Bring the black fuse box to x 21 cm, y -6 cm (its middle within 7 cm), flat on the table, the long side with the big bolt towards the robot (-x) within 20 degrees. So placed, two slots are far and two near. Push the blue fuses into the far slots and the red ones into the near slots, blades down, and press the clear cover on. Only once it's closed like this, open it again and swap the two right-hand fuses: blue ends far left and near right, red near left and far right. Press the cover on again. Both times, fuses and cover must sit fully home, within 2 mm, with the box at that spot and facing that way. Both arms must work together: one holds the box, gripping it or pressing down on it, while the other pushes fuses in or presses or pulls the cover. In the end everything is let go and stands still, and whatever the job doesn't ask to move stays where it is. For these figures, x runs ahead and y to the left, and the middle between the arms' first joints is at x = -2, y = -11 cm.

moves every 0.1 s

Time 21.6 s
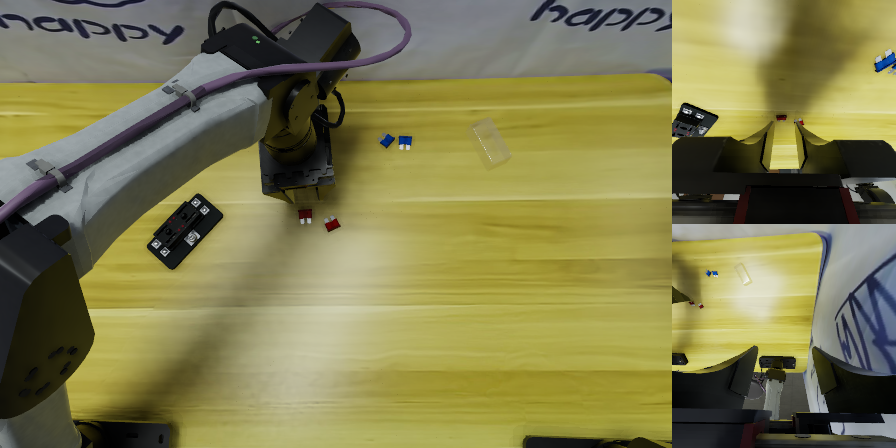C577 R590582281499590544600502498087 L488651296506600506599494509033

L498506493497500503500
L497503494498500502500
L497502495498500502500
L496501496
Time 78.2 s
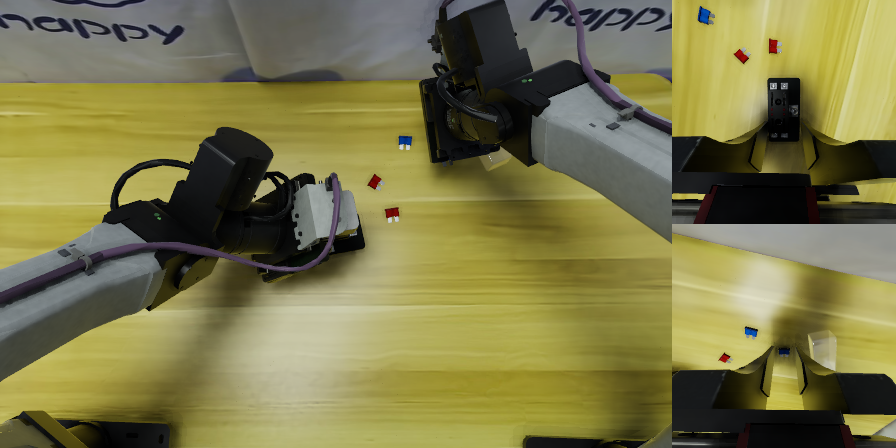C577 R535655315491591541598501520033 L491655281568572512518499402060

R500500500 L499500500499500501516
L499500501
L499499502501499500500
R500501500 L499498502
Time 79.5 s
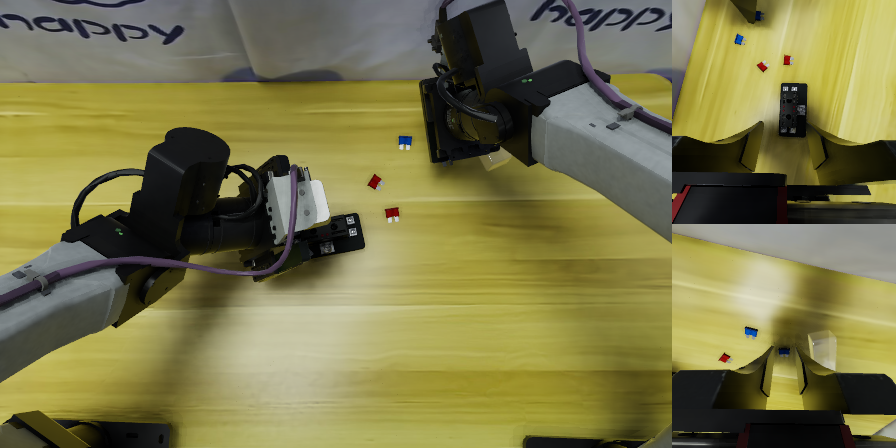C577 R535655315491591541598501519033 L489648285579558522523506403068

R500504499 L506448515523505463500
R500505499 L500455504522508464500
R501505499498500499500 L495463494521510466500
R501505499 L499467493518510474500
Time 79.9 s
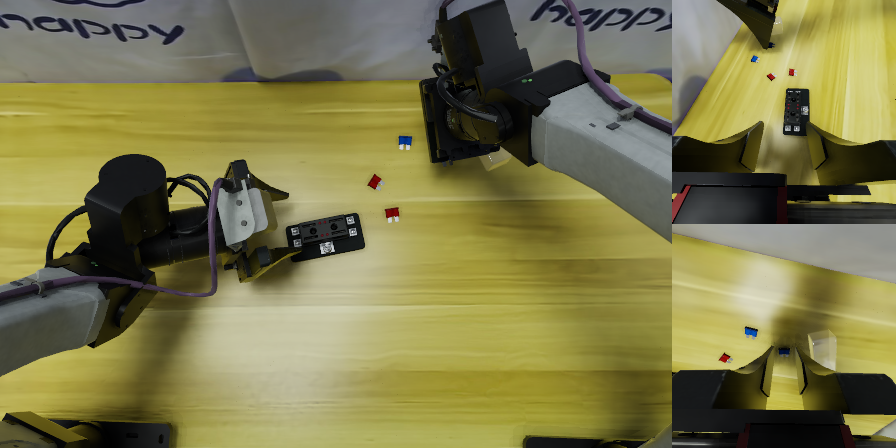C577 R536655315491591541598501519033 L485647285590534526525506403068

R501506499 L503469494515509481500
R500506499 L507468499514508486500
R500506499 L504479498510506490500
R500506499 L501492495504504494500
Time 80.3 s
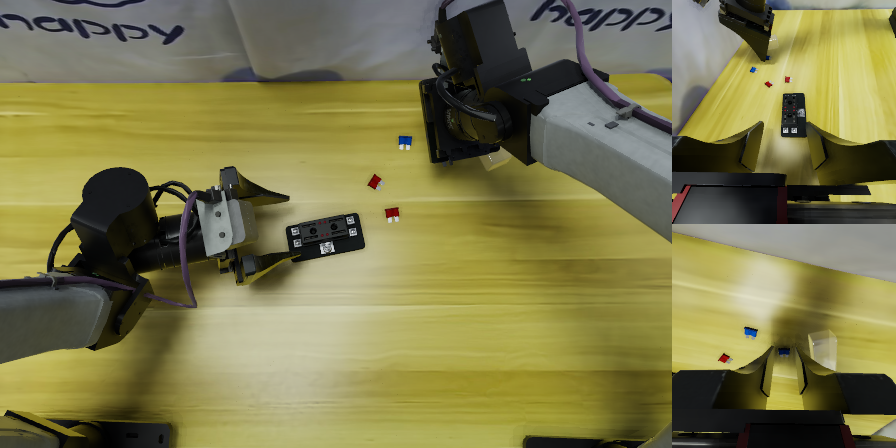C577 R536656315491591540598501519033 L485646284594524523522508403068

R501505499 L501491496504503495500
R501503499 L501491497504503496500
R500502499 L501491498504502496500
R500502499 L501493497503502496500
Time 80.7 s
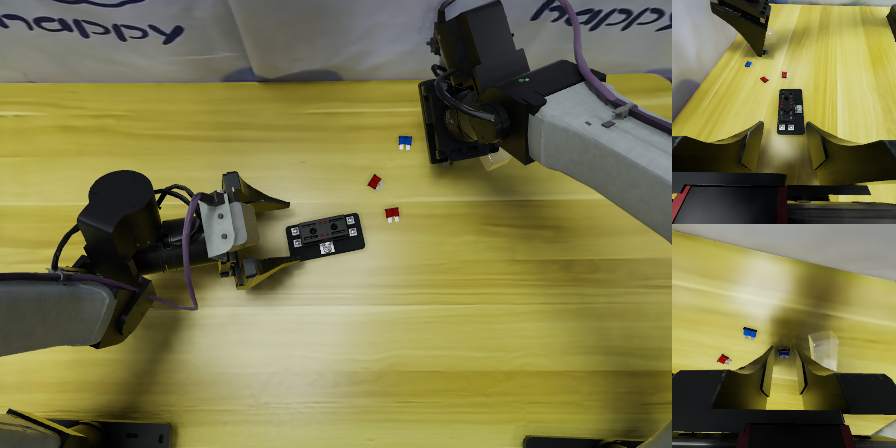C577 R536656315492591540598501519033 L485649283594526522521505402068

R500502499 L501491498504502496500
R501502499 L501490499504502496500
R501503499 L501490499504502496500
R501503499 L501492498504502496500
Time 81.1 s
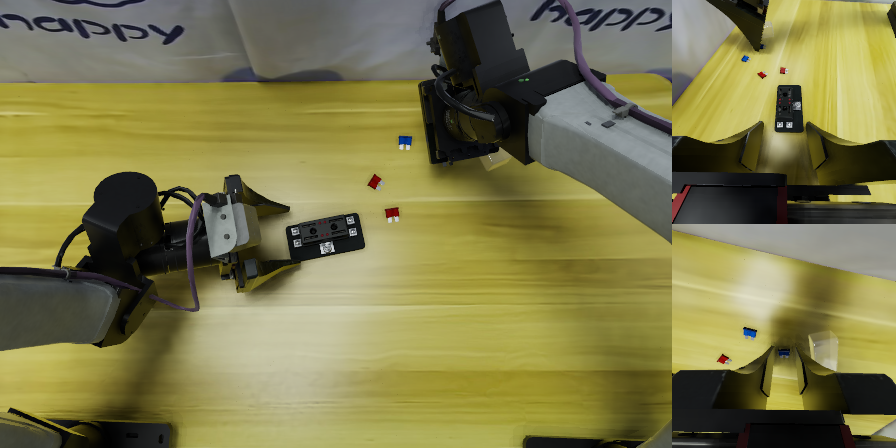C577 R536656315492591540598501519033 L485651282594527521521503402068

R500503499 L501493498503502496500
R500503499 L501490499504502496500
R501503499 L502486500505502495500
R501503499 L502484500506502495500
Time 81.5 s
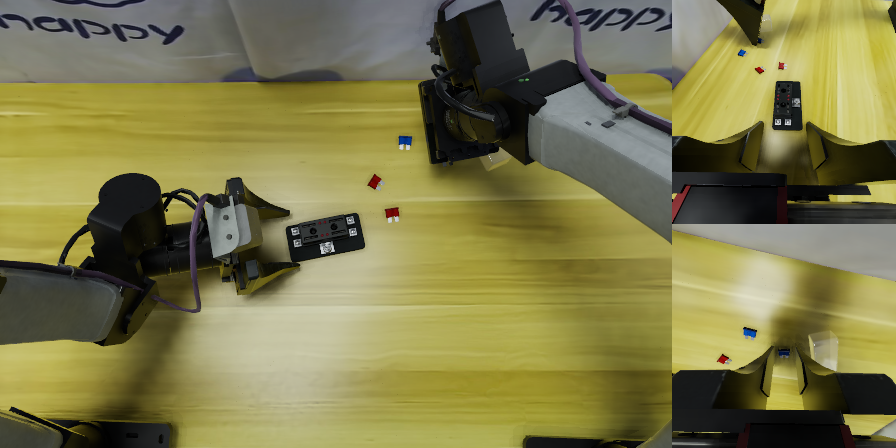C577 R536656315492591540598501519033 L484653282594529520521501402068

R501503499 L502484500506502495500
R500503499 L502484500506502495500
R500503499 L502484500506502495500
R501503499 L502485501506502495500
R501502499 L502486503506501496500
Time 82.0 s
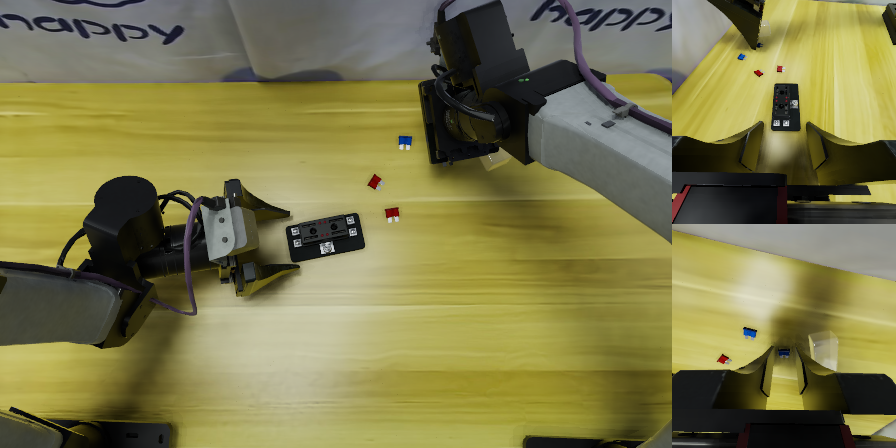C577 R536656315492591540598501519033 L485651281595526520520502402068

R500503499 L502489503505501497500
R500503499 L501493502503500499500
R501503499 L500496501
R501503499 L500497501
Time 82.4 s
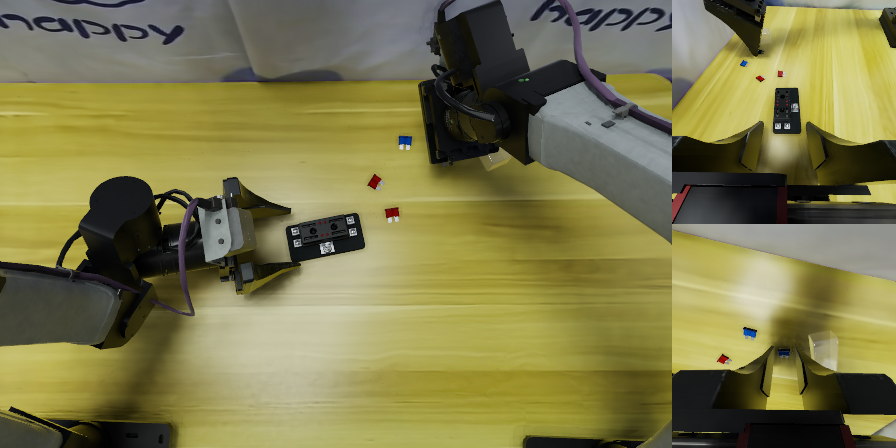C577 R536656315492591540598501519033 L485649281595523520519504402068

R501503499 L500497501
R500503499 L500498501
R500503499
R500503499
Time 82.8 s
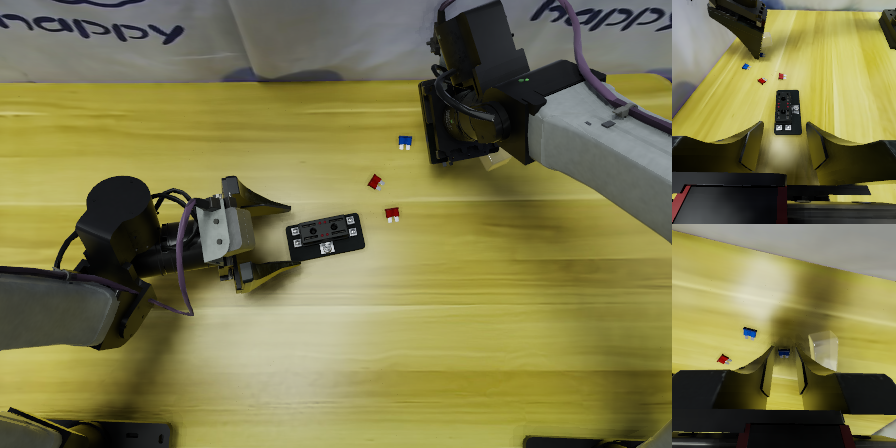C577 R536656315492591540598501519033 L485648282595523520519505402068

R501503499 L499502500
R501503499 L499502500
R501503499 L499502500
R500503499 L499503500
R500503499 L500502501
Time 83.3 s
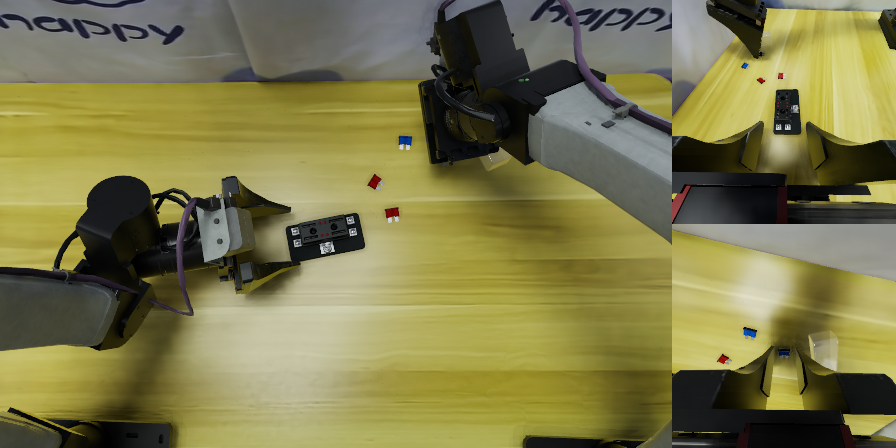C577 R536656315492591540598501519033 L485648281595523520519505402068

R500502499
R501502499
R501503499
R501503499
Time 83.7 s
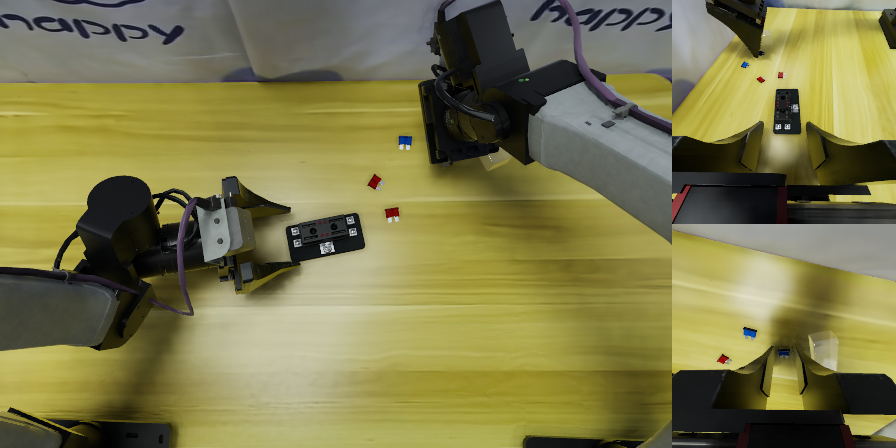C577 R536656315492591540598501519033 L485649281595523520519504402068

R500503499499500500475 L501503501
R500503499500500500475 L502506500
R499502499499500500485 L503508499
R499503498499500501491 L503509499501501500500
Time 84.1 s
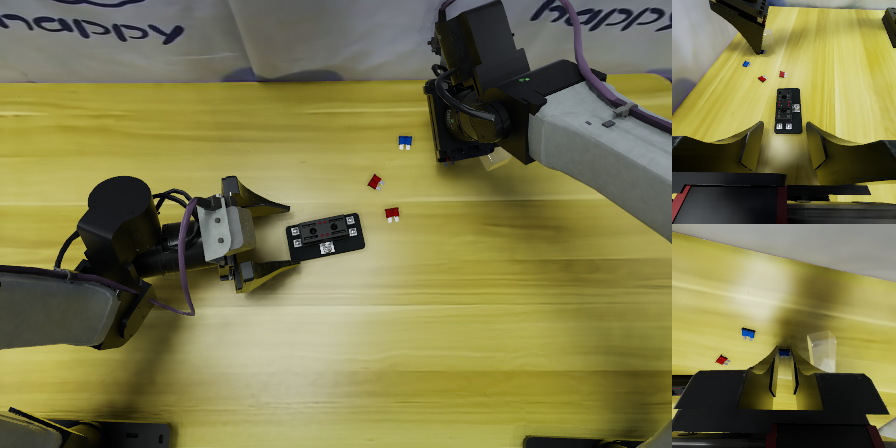C577 R536656315492591540598500519017 L485649282595524521520504402068

R499502498499500501491 L502508499
R499502498499500501491 L503505499
R499502498 L503503499
R499503498 L503503499
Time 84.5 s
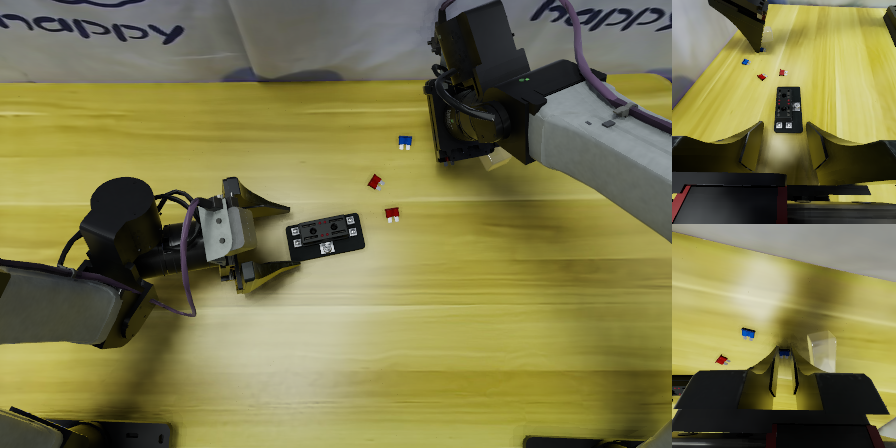C577 R536656315492591540598500519017 L485650282595524521520504402068

R499502498 L503503498
R499503498 L502503498
R499502498 L502503498
R498502498 L502501499
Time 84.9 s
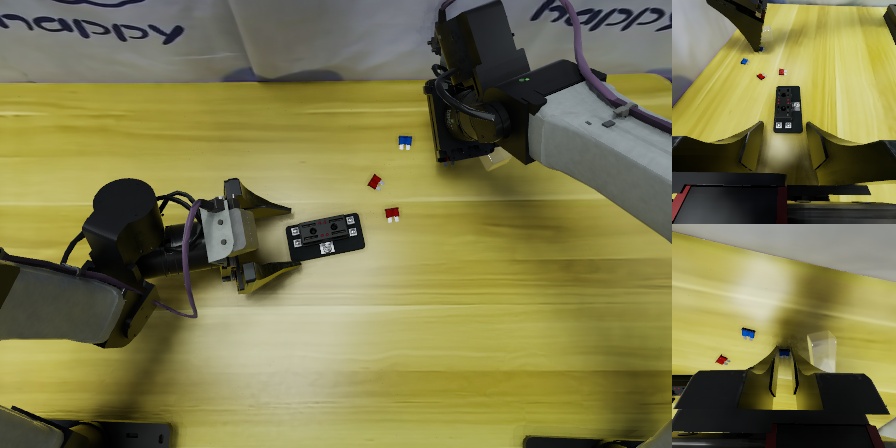C577 R536656315492591540598500519018 L485651282595524520520505402068

R499502498
R499502499
R499502498
R498502498
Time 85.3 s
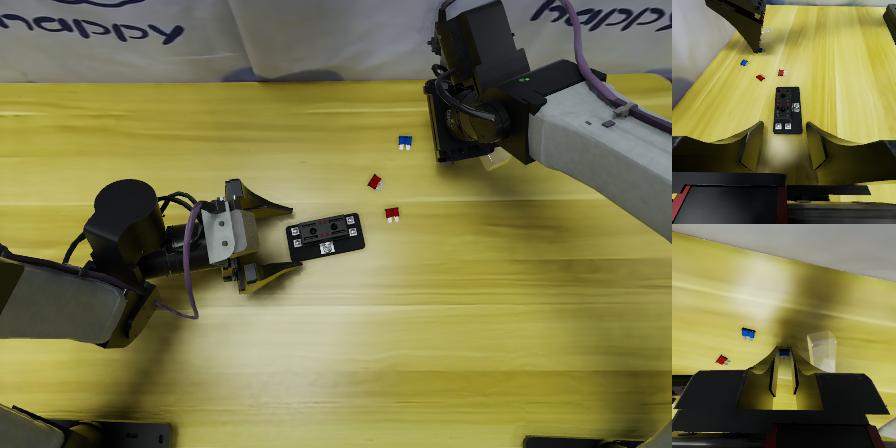C577 R536656315492591540598500519018 L485651282595523520520505402068

R498502498
R498496500501500501490 L500501499
R497489502502500502490 L500502499
R498484499504500503490 L499503499498500500500
R498478497505500503490 L499503499
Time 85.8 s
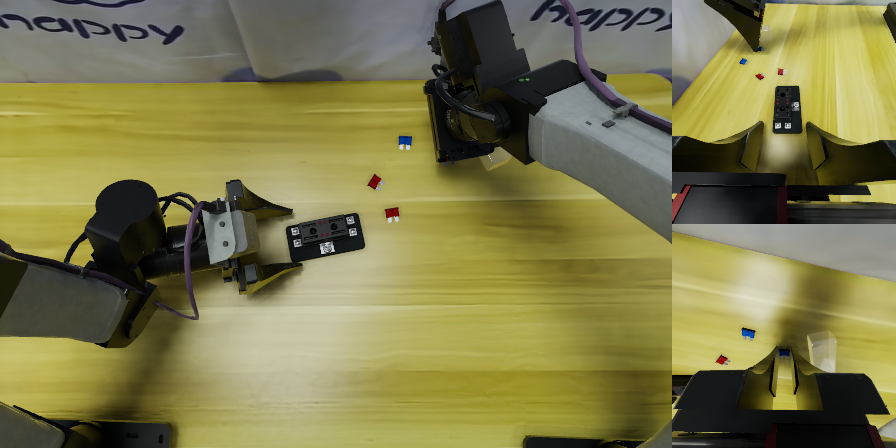C577 R536656315492591541598500519018 L485652282595524520520505402068

R500477486505501503490 L499503498
R503475477505501503490 L499504498498500500500
R505475471506501503490 L499504498
R504474474507501503490 L499504498497500500500
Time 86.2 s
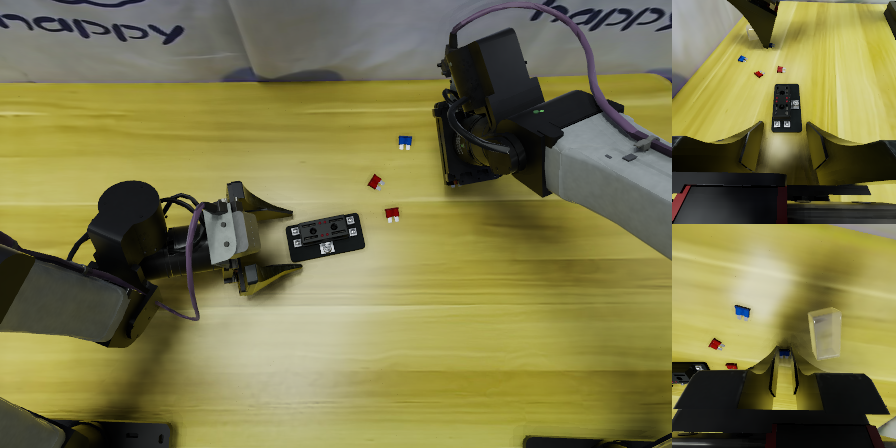C577 R539656306492592539598501518018 L485653281595524520519504402068

R500474487508501503490 L499503498
R498475494509501503490 L499502498
R498476497509501503490 L499502498
R500477495509501503490 L499502498
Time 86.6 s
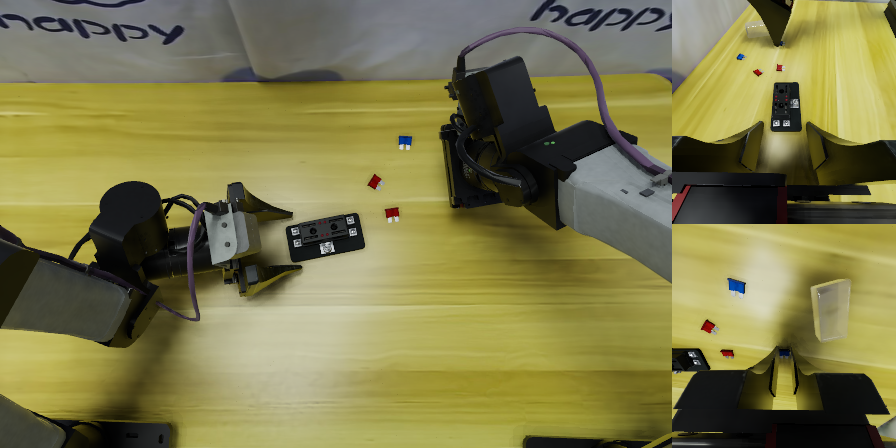C577 R540656299492592539598502517018 L485653281595525520519503402068

R500479498508501502490 L499503498498500500500
R499482502507501502490 L499503497
R498484505506500501490 L499504497497500501500
R498487504505500501490 L499504497496500501500
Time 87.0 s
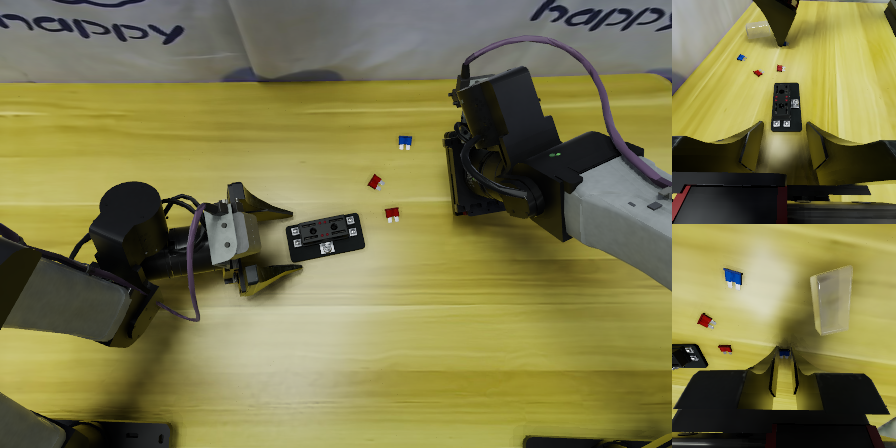C577 R540656298492592539599502517018 L485653281595524520519504402068

R498490503505500500490 L499505497496500501500
R499492503504500500490 L498505496496500501500
R499493503504500500490 L498505496496500501500
R499493503504500500490 L498505496496500501500
R499493503504500500490 L498505496496500501500
R499493503504500500490 L498505496496500501500
R499493503504500500490 L499505496496500501500
R499493503504500500490 L499505496496500501500
R499493503504500500490 L499505497496500501500
R499493503504500500490 L499505497496500501500
R499493503504500500490 L499505497496500501500
R499493503504500500490 L499504497
R499493503504500500490 L499504497
R499492503504500500516 L499504497497500501466
R499491503504500500516 L499504497497500501466
R499491503504500500513 L498503501499499501478
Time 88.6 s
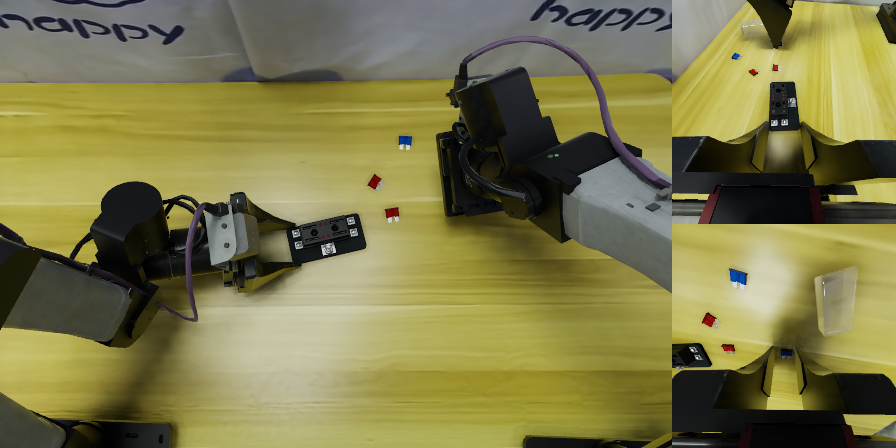C577 R539656298490592539598503517032 L486654280595524517517501402050

R502491503504501499500 L498503503500498501485
R502476504505501500500 L498503503501498501485
R503462504506501501500 L498503503500498501485
R506465495498500499500 L498503503
R508469487491499498500 L498503503
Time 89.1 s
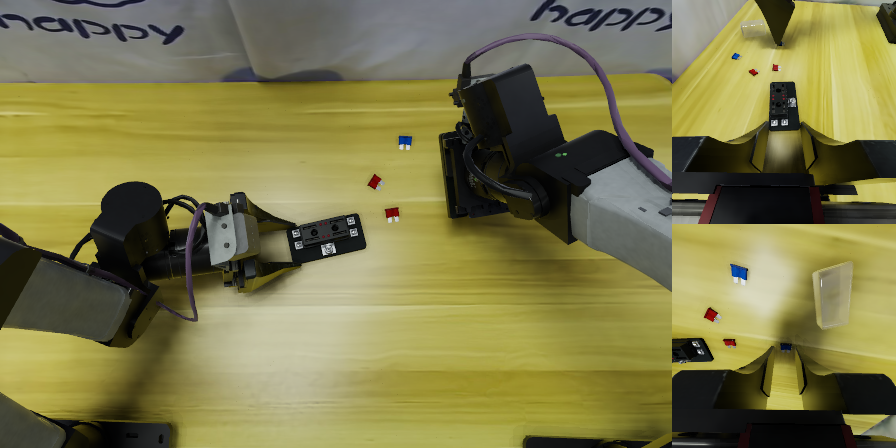C577 R540653296491592537598503517032 L486654280595524517517501402050

R508477481484498496500 L499503503
R510484474480498495500 L499502502
R511488473476498494500 L499502502
R511490472473498494500 L499502503
